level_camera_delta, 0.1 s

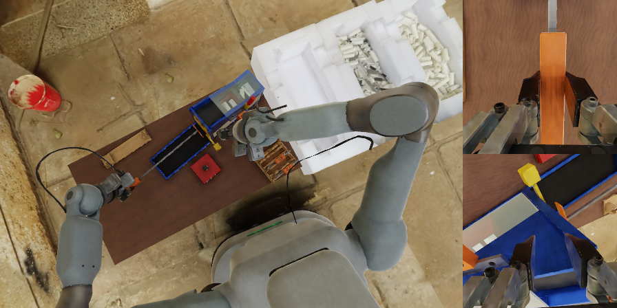R -30 1093 178, -42 90 12, -88 -37 -30, 30. L -389 1208 -15, 17 98 14, 65 -1 -76, 20. Camera 1493, 0 100 9, 100 0 0

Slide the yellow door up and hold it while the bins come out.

R496532481509487489509 L500500500500500500480
